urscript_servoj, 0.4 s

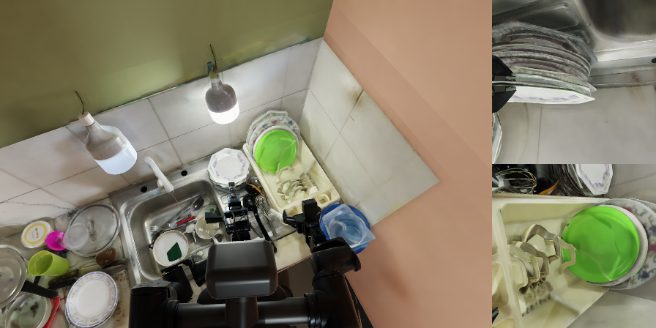R joints 22 -11 -10 -161 -24 83 -5, 357 -229 159, 80 12 -58, 16 -99 1, 107. L joints -15 7 -64 -93 101 -70 18, 495 35 92, 97 11 -24, 23 3 97, 4. Camera 15 -22 1194, 47 -1 -88, -5 -100 -2
servoj([0.3784, -0.1969, -0.1800, -2.8115, -0.4197, 1.4532, -0.0847]) # right
rq_move(0) # right
servoj([-0.2551, 0.1291, -1.1221, -1.6216, 1.7555, -1.2247, 0.3180]) # left
rq_move(244) # left

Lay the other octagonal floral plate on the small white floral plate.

servoj([-0.2499, 0.1301, -1.1260, -1.6257, 1.7518, -1.2292, 0.3130]) # left
rq_move(209) # left
